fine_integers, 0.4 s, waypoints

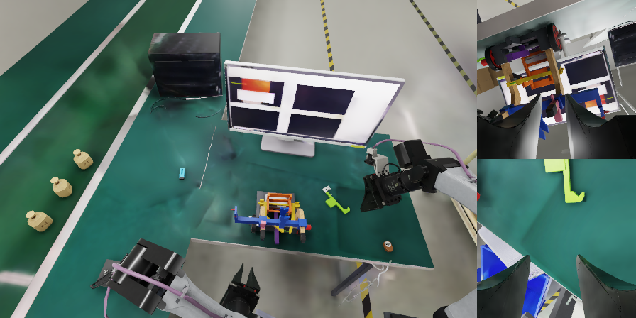R 317 -253 113, 13 47 -87, 54 -77 -34, 49. L 55 95 109, 78 7 -62, 14 95 28, 24. Camera -141 80 869, 60 11 -79, 18 -98 0
31714,-25279,11295,-25831,-7129,-3646,4862,5478,9526,10853,3103,22354,2484,2428

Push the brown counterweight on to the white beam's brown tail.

26717,-32965,5549,-30610,-3834,-742,4854,5628,9562,11049,2946,21899,2435,2432
